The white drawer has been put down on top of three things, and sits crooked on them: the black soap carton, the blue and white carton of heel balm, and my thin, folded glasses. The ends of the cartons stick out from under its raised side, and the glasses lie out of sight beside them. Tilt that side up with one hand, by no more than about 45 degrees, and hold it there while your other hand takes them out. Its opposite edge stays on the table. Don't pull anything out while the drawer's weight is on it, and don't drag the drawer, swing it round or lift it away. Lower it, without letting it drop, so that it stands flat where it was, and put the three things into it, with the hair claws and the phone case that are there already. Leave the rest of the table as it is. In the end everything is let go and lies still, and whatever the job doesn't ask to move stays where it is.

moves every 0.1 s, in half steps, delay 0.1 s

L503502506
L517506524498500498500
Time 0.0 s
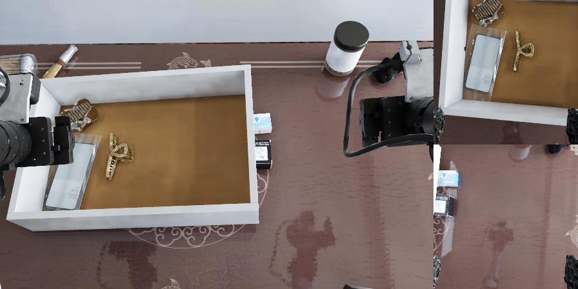C565 R569637320505587549599491506094 L433640313492591541599503512094

L538516551497502496500
L564526581495500493500
L587528602497498494500
L616530616501494496500
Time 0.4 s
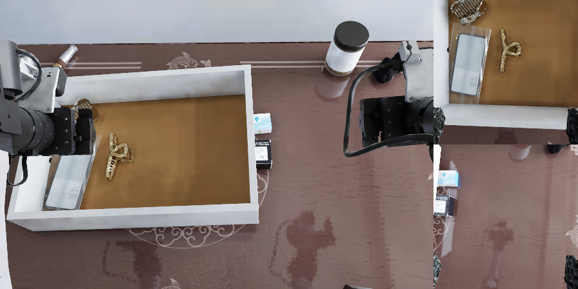C565 R569637320505587549599491506094 L446647323499594533600500505094

L644534618503490496500
L671546609504488497500
L690554591504486497500
L701560569506484497500
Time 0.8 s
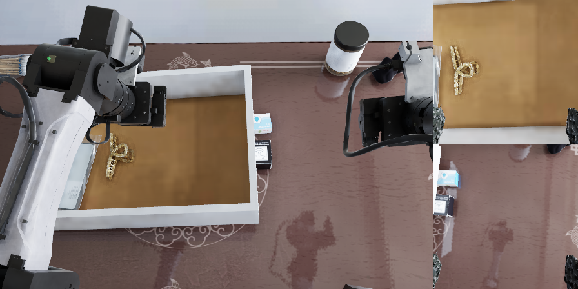C565 R569637320505587549599491506094 L473657336500596528600500500094

L700560546511482495500
L688558525513482496500
L662550511513480496500
L628534509513482496500
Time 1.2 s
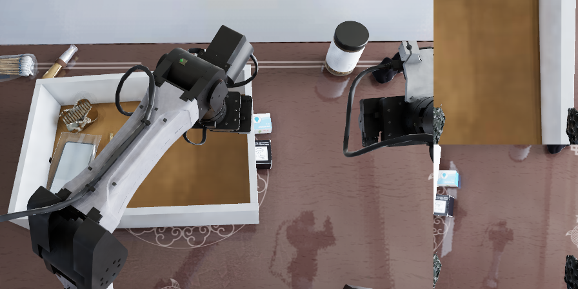C565 R569637320505587549599491506094 L507671336500596527600500498094

L579516512513482496500
L536500517512484498500
L509488521512486498500
L499486524510488499500
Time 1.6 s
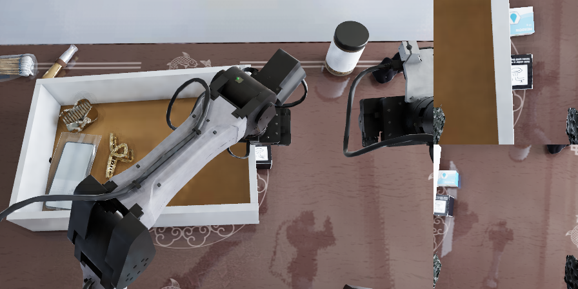C565 R569637320505587549599491506094 L517674335501596529600499502094

L497488520508490499500
L498488518508492501500
L500488518508494501500
L500492516506496501500
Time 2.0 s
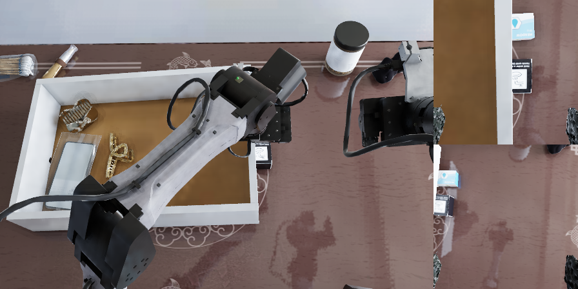C565 R569637320505587549599491506094 L517673337500595532600498505094

L499498510
L497504504
hold
hold
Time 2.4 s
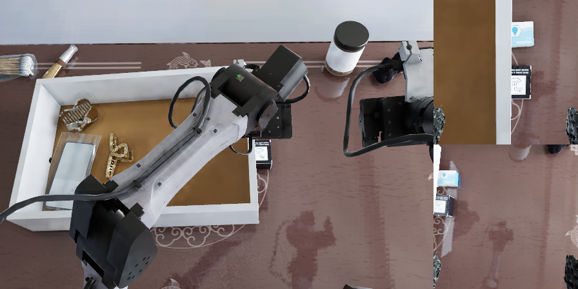C565 R569637320505587549599491506094 L517673338499594533600499506094

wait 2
L502522500
L504546501500498500500
L504564499
L503570494
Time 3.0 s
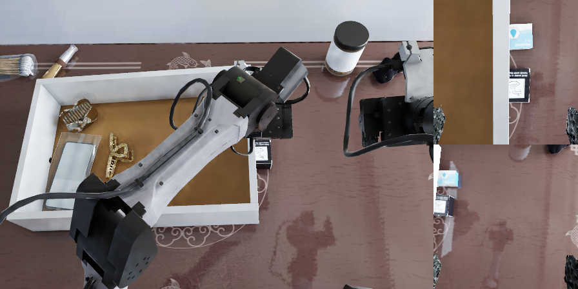C565 R569637320505587549599491506094 L517678338499594533600499506094

L504556497
L506548499
L504542499
L503536496
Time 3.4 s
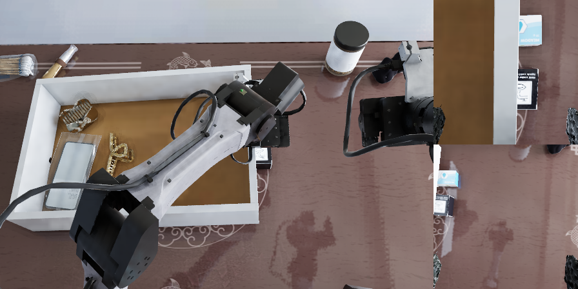C565 R569637320505587549599491506094 L518685338499594533600498507094

L501530496
L499526494
L499522492
L497522490
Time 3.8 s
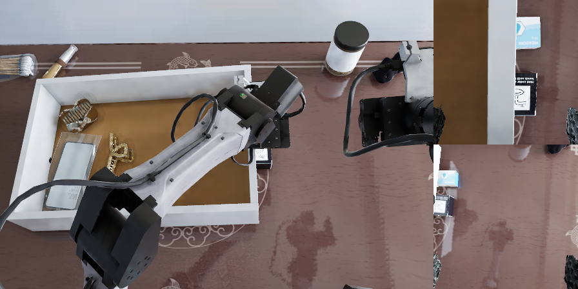C565 R569637320505587549599491506094 L518686339500594535600497507094

L495522489
L493520489
L494522487496500503460
L495516489496500503460
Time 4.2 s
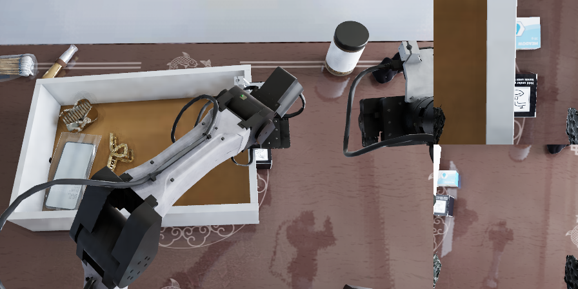C565 R569637320505587549599491506094 L518688339500594534600498507075

L497508494498500502460
L501502496500500500460
L500500498500500500460
L500500498500500500475
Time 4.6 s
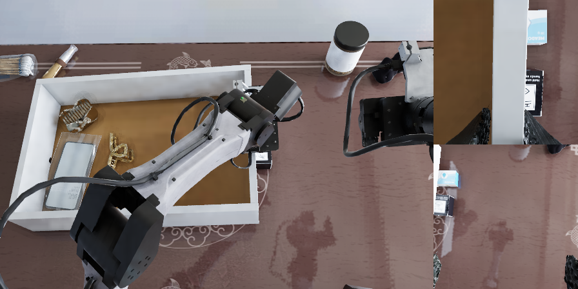C565 R569637320505587549599491506094 L518689338500594533600498507014

L496498497500500502487
L496498497500500502487
L498498498500500502487
R489512509500490500500 L496494497
R478524517498480500500 L496490497500500500490
R462542529498464500500 L492476499501500496490
R450552540500454500500 L490464499501500494490
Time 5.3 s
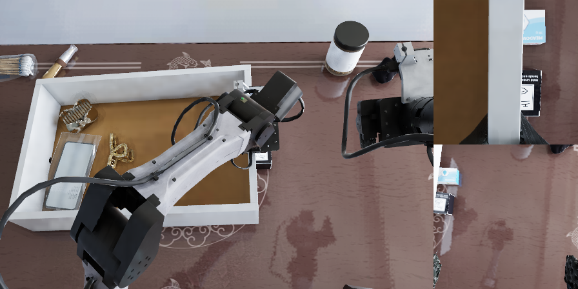C565 R567640321503588548599490513094 L518689338500594533600498507014

R445556547500448500493 L486444496500502488490
R443554551502446500493 L482424496500502484490
R441550553504444503493 L476400497501504478490
R439552551504444503500 L470374496504502472490
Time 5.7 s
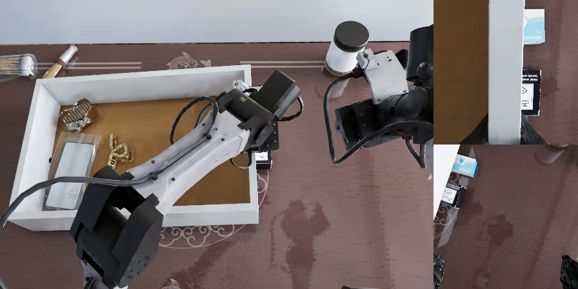C565 R560650327492590544593490537087 L518689338501595532600496507014

R439552549504444503500 L460350495504502468490
R453534534504458503500 L462354497506502471490
R453536534503458504500 L462340497508502467490
R467522522503470504500 L474358499510500471490
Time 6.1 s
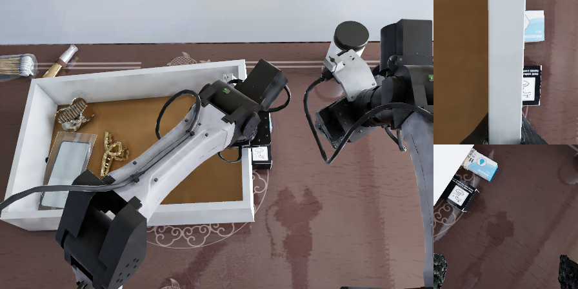C565 R553657333483590541581490557085 L514681338508595529599490506014

R474516515503478504500 L482374498509500475490
R465526518501472504494 L474360497512502471490
R454540526499462504494 L464340497513502465490
R459538521497468506500 L464344497512502467490
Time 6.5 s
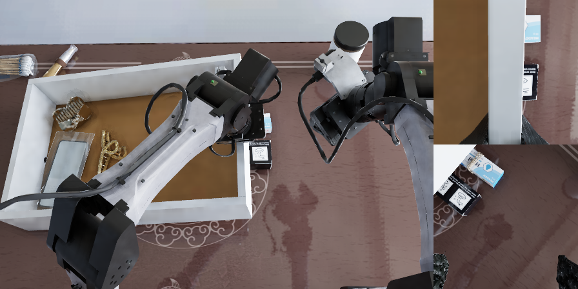C565 R550659336479589540575489565080 L512677338511595528599487506014

R470526512497478506500 L470356496514500470490
R481508504501486506500 L481376493513502476490
R468520514501474506500 L475366493514502472490
R452538524499462506500 L462342495515502466490
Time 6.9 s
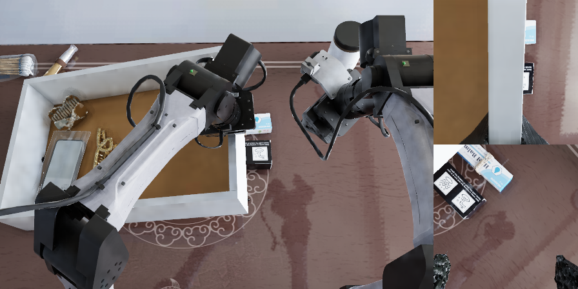C565 R548663338476590537569489572080 L509671338516595527598482507014

R457536523497466506500 L464346495517502466490
R468520514499476506500 L471362490516502470490
R481496508503486506500 L482382486515502476490
R469504518505476505494 L477372487516502472490
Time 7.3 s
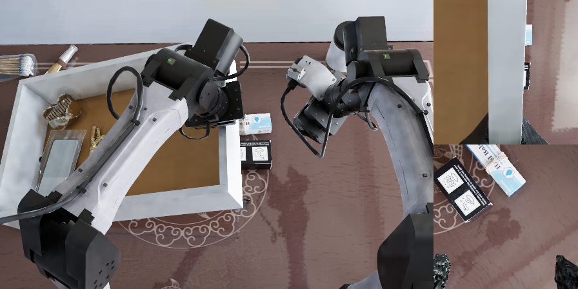C565 R544670340472591530559492580080 L505665339521594526597477507014

R454522530503464506494 L465350489517502466490
R456522529501468506494 L467352490518502468490
R452530530501462506500 L462350485519502466490
R449528532501456506500 L462352481519502466490
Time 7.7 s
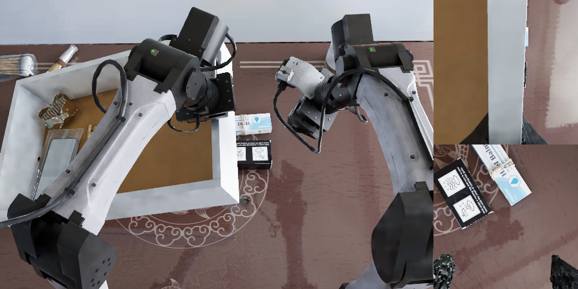C565 R540675344468591525548493587072 L502659340526593526596472508014

R456516527503464506500 L470362482518502470490
R452526526501460506500 L470366482518502470490
R449532522499456506500 L472370480518504470490
R444538531497450506494 L477376479518504472490
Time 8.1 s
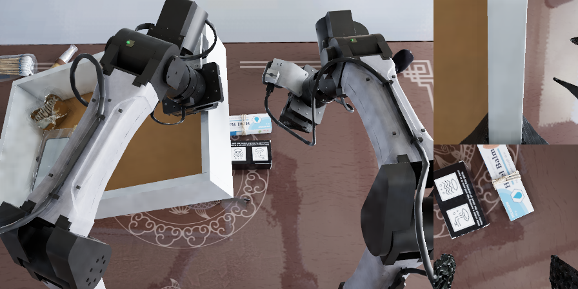C565 R534680350464591521531490595072 L498653340530592526594467508014

R445544523493452505494 L479382477518504474490
R454536510491460507500 L485392476517504476490
R462526495489466507500 L489398476517504478490
R467518488489470507500 L491400477519504478490
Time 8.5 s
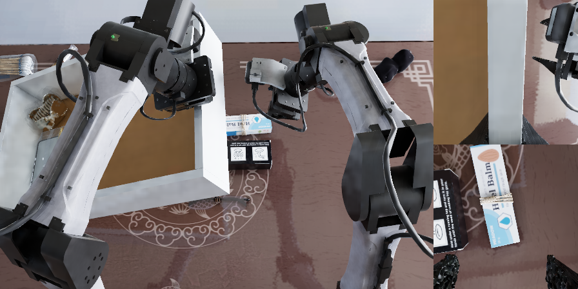C565 R527687358461591515510488599067 L497650340533591525593464508014

R470516486487474506500 L493402477519502478490
R472518482485478506500 L493402479519502478490
R474516481485480504500 L493404477519502478490
R479514477485484504500 L495406479519502480490
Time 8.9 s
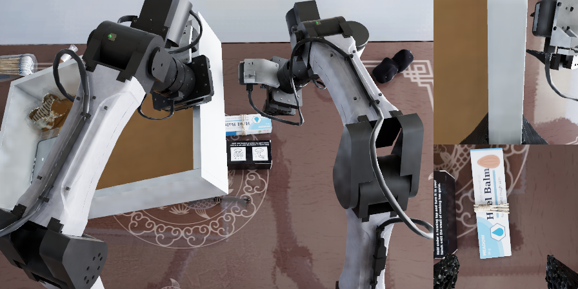C565 R525689360460591512501487599067 L495649340534590525592463508014

R479512477485484504500 L502418482518502482490
R481514477483486504500 L509432489516502486490
R481516479483486506500 L516446498515500490490
R483514476483490506500 L515458506515500492490
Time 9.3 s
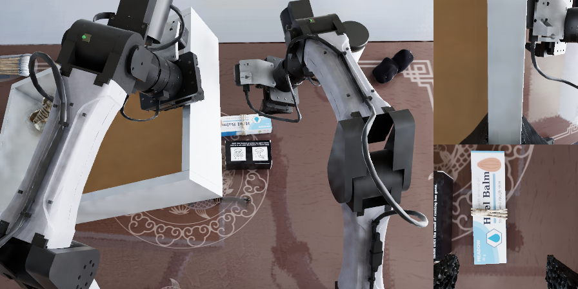C565 R523691362460591510495487599067 L494642336539588526590458507014

R486510470483492506500 L512472514515500494490
R488504470483494506500 L510482517512500498490
R488502470483494506500 L510486519512500498490
R488502472483496506500 L509488521512500500490
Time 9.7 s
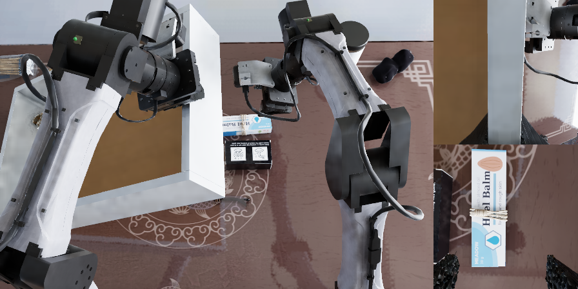C565 R523691362460591509493487599067 L494640335541587527589456508014

R488504470483496506500 L510488519512500500490
R489506472485498504500 L508488519512500500490
R493504479490498503500 L506490519512502500490
R498500488494500501500 L504490519510502499490
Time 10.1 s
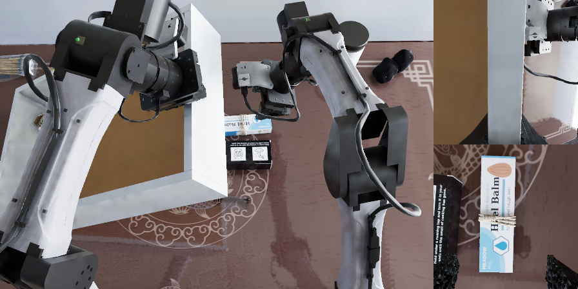C565 R521692359458591503492493599067 L495639336541587528589456508014

R501500494 L502492516510502499490
L502492514510504499490
L502494512508504499490
L503494510508504501490
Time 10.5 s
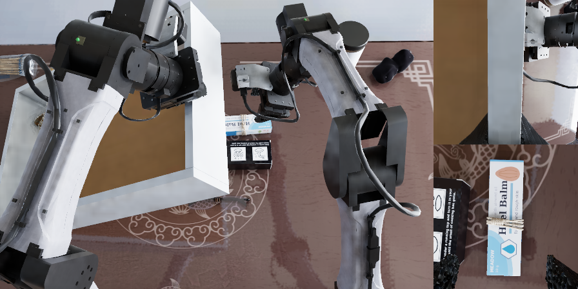C565 R521692358457590501492495600067 L495639337541587529589455509014

L501494510508504501490
L501496510508504501490
L501496510508504501490
L501496510508504501490
L501496510508504501490
L501496508508504501490
L501496508508504501490
L503496510508504501490
L503496508508504501490
R491524507504500501500 L503496508508504501490
R483550510506500501500 L503496508506504501490
R479568509 L503494508506504499490
R475578505 L503494508506504499490
R475570507504504501500 L503494508506504499490
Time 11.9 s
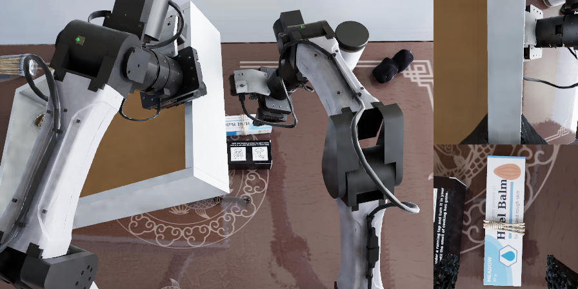C565 R519700357457590501491494599067 L495639337541586529589455509014

R479564509506504501500 L503496508506504501490
R485554506504504501500 L503496510506504501490
R489550505 L503496510506504501490
R492544501500504500500 L503496508506504501490
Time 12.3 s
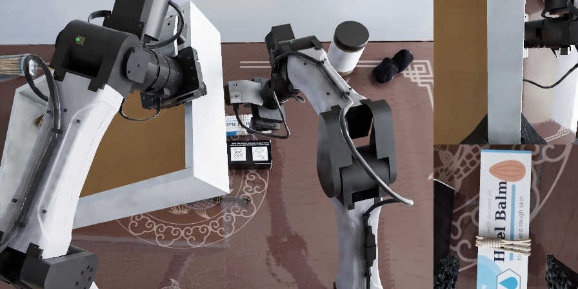C565 R517707358457590502492494599067 L495639337541586529589455509014

R492540497 L503496510506504501490
R495532495 L503496508506504501490
R495526495 L503496508506502499490
R494520497 L503496508506502499490
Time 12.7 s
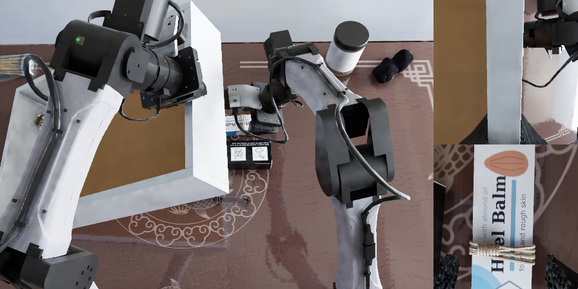C565 R517710358457590503493494600067 L495639337541586530589455508015

R494516497 L503496508
R495516495 L503496508
R495516493 L503496508
R497514496498502500495 L503496508
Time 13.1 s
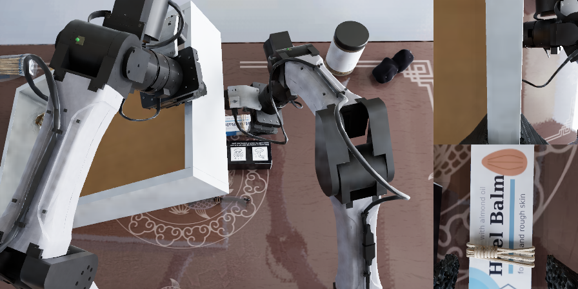C565 R517711357457590502493494600066 L495639337541586530589455508015

R498508500500500500495 L503496510
R500502502500500500492 L503496510
R500500500500500500492 L503496508
R500500498500500500492 L503496508
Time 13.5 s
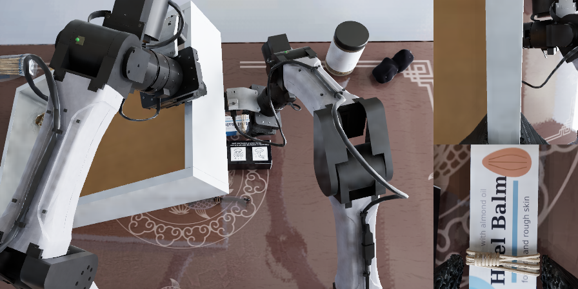C565 R517712357457590503493494600057 L495639337541586530589455508015

R500500498500500500492 L503496510
R500500498500500500492 L503496510
R500498500500500500492 L502496512
R500498500500500500492 L504496513
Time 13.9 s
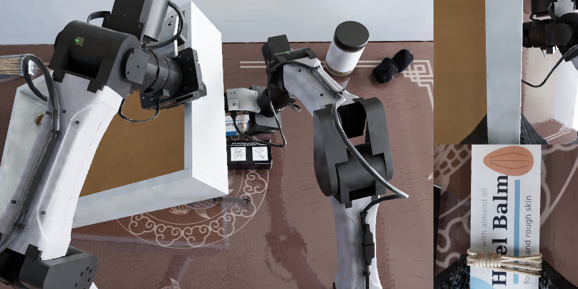C565 R517712357457590503493494600044 L495639336541586529589455507015

R500498500500500500492 L504496513
R500498500500500500492 L504496513
R500498500500500500492 L502496512
R500498500500500500495 L505496511
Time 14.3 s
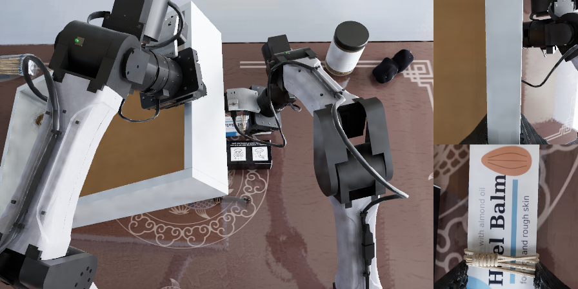C565 R517712357457590503493494600040 L495639336541586529589455507015

R500498500500500500495 L505496511
R504480501500500500506 L505496511
R510462501 L502496512
R534452502 L502496512
R558442506 L505496511
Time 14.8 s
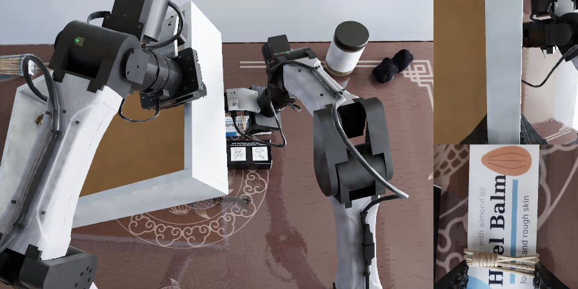C565 R517712356458591502493495600040 L495639336541586529589455507015

R578440508502502500500 L505496511
R593440510 L505496511
R594442508504502501500 L502494512
R588444507506500501500 L505494511
